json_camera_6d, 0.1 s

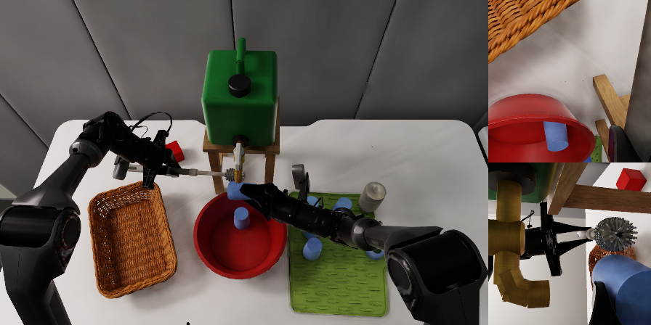R 10 70 791, -85 -30 44, 22 55 80, 38. L -173 21 868, 45 40 80, 17 -92 37, 14. Camera 896, -2 -54 -84
{"right": {"position": [0.010, 0.070, 0.791], "rotation": [0.480, -0.779, 0.403, 0.222, 0.552, 0.804], "gripper": 0.038}, "left": {"position": [-0.173, 0.021, 0.868], "rotation": [-0.875, 0.035, 0.483, 0.166, -0.915, 0.367], "gripper": 0.014}}

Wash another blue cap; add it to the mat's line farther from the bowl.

{"right": {"position": [0.010, 0.070, 0.791], "rotation": [0.480, -0.779, 0.403, 0.222, 0.552, 0.804], "gripper": 0.000}, "left": {"position": [-0.134, 0.027, 0.853], "rotation": [-0.872, 0.028, 0.488, 0.180, -0.910, 0.374], "gripper": 0.000}}
